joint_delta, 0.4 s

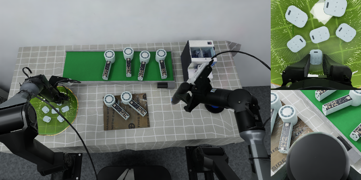R joints -7 57 -48 40 62 -66, 229 -189 242, 45 54 -71, 77 -64 0, 37. L joints 14 104 -53 -4 43 30, 295 359 17, 1 0 -100, 24 97 0, 26. Camera -9 7 857, 38 -3 -92, -5 -100 1

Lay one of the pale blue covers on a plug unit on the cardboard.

R500500500500500500463 L443404470511627390490
